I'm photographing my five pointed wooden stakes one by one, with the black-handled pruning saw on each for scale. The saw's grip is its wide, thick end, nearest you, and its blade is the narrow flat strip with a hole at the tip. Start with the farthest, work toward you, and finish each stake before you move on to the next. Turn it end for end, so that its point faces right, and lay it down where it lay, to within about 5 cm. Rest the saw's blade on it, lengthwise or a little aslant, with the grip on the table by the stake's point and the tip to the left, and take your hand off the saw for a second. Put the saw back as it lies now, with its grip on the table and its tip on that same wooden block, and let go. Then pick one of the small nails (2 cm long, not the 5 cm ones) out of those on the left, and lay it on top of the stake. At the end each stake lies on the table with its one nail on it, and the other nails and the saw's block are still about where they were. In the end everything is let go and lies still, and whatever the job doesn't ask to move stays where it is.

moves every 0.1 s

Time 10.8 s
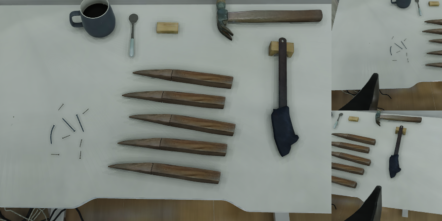C566 R568626279491565575599500512100 L420625278505564577600500494100

R500500501500500500470 L500500501500500500460
R500501502499500500470 L500501503500500500460
R500504506497500500483 L500503511498500500464
R500506510496501500500 L500506520497500500484
R499511518493501499500 L501511536495500500494
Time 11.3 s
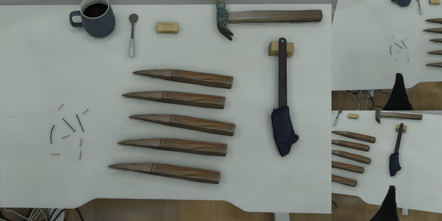C566 R568627280492568573599500511070 L420626281505566575600500494050

R499514525491501499500 L501515547493500500500
R498518531489501499500 L502519559492502501500
R498520534488500500500 L503521565492503502500
R498522535488500500500 L508523568492508504500
R497524536488500500500 L512525569492513507500
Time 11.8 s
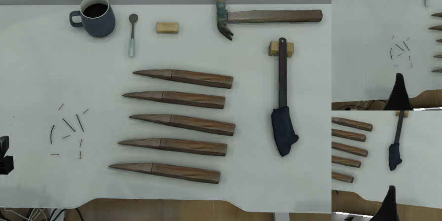C566 R568635292492580559599502510070 L422636304506577563599501490050

R497526536488501499500 L521528569492521511500
R497529536488502498500 L528526570494527513500
R498531536488502498500 L537527569495532515500
R497532537488501498500 L543530567495535516500
R496532539489500499500 L550535564495537516500
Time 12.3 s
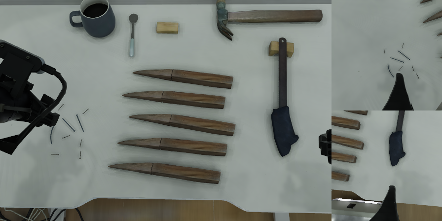C566 R567649305494591541600503507070 L435650330512587548586515451050

R495534539489500498500 L555537561495537516500
R493537539489500498500 L560540558495537515500
R492541538489500498500 L564542554496537515500
R492543539489500498500 L568546550496538515500
R492546538489500498500 L570549545495538516500
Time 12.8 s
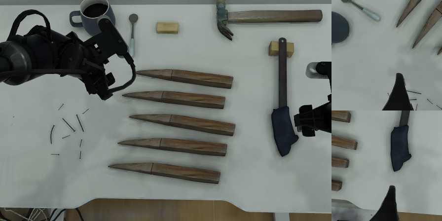C566 R565667319496598521600503506070 L461669353515593534546524415050

R491548537489500498500 L573552540495537517500
R491550536489500498500 L575553536495536518500
R491548534489499498500 L572549529496533517500
R492546531490499498500 L568546524496531516500
R493537523491499498500 L554536516497524513500
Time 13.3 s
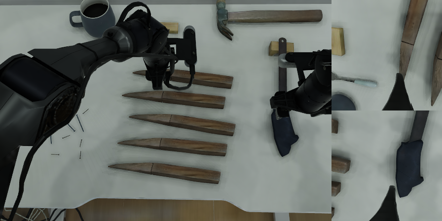C566 R562685332498600508600502506070 L488688366508597524501524403050

R495529516492500498500 L542528511498518511500
R497517508494500498500 L525517504498511508500
R499510504496500499500 L514509501499507505500
R500504501 L506504499499504503500
L503501500
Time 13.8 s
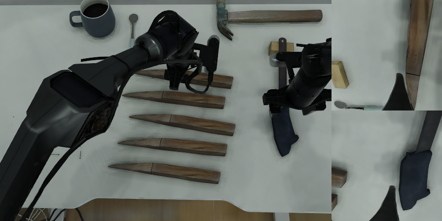C566 R561693336499600501600501505070 L499696368503598521483521404050

L502501499
L502501498
L502501498
L502501498
L502500498
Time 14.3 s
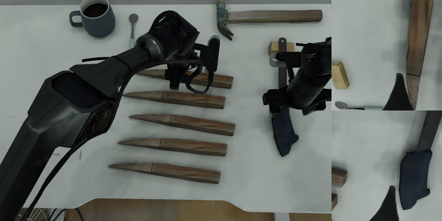C566 R561693336499600500600501505070 L499696368503598521482521404050

hold
hold
hold
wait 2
L500502501
L500505502
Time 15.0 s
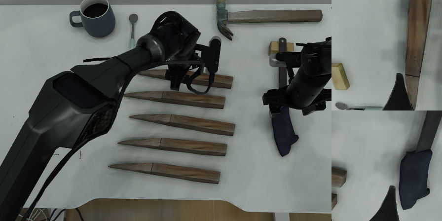C566 R561693336499600500600501505070 L500697368502598521481521404050

L501514504
L501523507
L500529508
L498531509
L497523507
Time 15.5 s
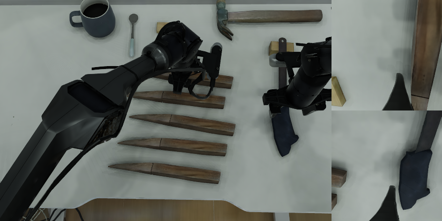C566 R561693336499600500600501506070 L501706371503598521480521404050

L496514506
L497505504
L498501503
L498500502
L497500502
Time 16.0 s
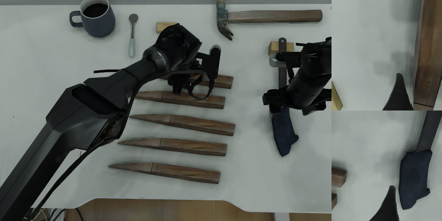C566 R561693336499600500600501506070 L501709371502598521480521404050

L497500502
L497500502
L498500501
hold
hold
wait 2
